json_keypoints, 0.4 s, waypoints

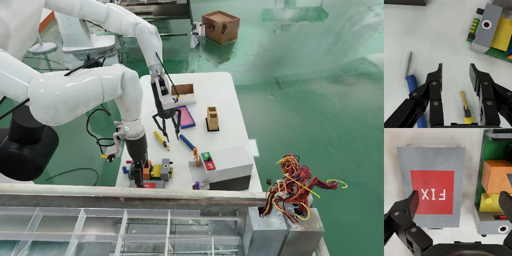R 395 -132 59, 2 3 -100, -5 100 3, 100. L 482 51 103, 24 -49 -84, -92 -38 -4, 36. Camera 623 -801 876, -5 77 -64, 100 6 -1
{"right": {"points": [393.1, -134.9, 178.4, 397.6, -191.3, 56.9, 392.1, -71.9, 60.1]}, "left": {"points": [452.9, 109.8, 203.4, 456.1, 40.0, 101.8, 507.7, 61.4, 104.1]}}

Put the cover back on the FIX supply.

{"right": {"points": [405.3, -167.9, 176.8, 406.5, -222.8, 54.4, 403.0, -103.0, 59.4]}, "left": {"points": [452.7, 109.7, 203.1, 456.0, 40.0, 101.6, 507.6, 61.5, 103.9]}}
